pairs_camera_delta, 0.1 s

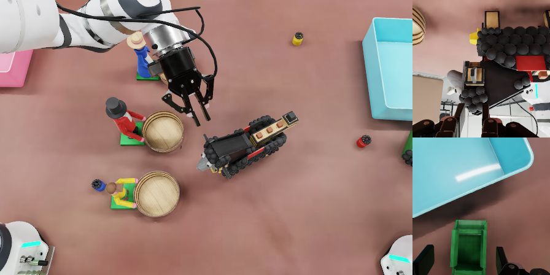R 633 -20 849, 8 25 96, 88 45 -19, 70. L -12 -47 750, 41 89 21, 89 -44 14, 20. Camera 896, -2 -36 -93

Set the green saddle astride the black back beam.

R: position x=+3 y=+2 z=+18 rotation rx=-0.5 ry=+1.2 rz=+0.0 grip=-1 | L: position x=+12 y=-10 z=-3 rotation rx=+8.1 ry=+3.8 rz=-0.7 grip=+4
